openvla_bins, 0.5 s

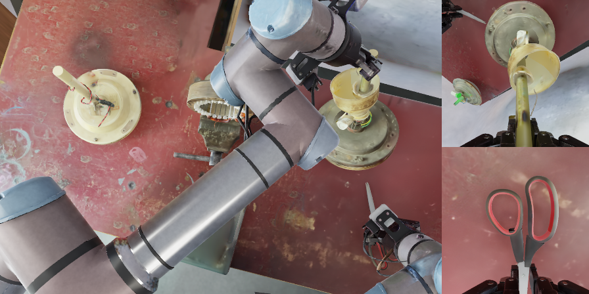R 384 185 989, -6 -14 99, -98 21 -3, 16. L 284 -166 767, 69 7 72, -42 -77 48, 21. Camera 1058, 0 -16 -99

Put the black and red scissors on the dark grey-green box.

104 132 118 128 129 139 0 148 172 119 163 113 131 0
